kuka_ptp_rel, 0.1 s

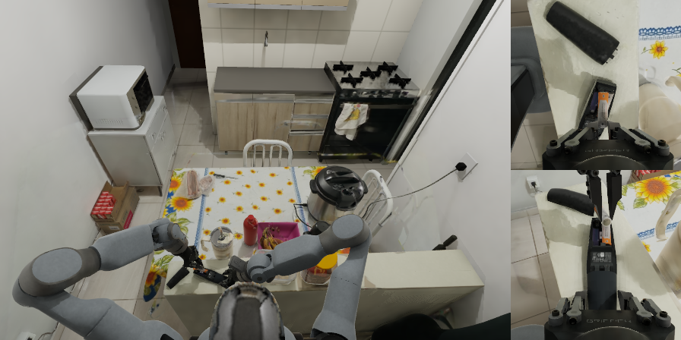R joints -140 -69 86 123 110 -20 23, 330 109 172, 20 54 -82, 94 -34 0, 42. L joints 98 43 -40 -115 117 -10 -45, 365 198 224, -3 -35 -94, 100 -7 0, 14. Camera -101 3 1313, 70 -4 -72, -3 -100 3

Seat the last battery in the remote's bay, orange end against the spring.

R: GRIP(24.9)
L: PTP_REL {A1 1.11, A2 0.28, A3 -0.86, A4 0.80, A5 1.44, A6 2.95, A7 -1.52}
L: GRIP(0.0)
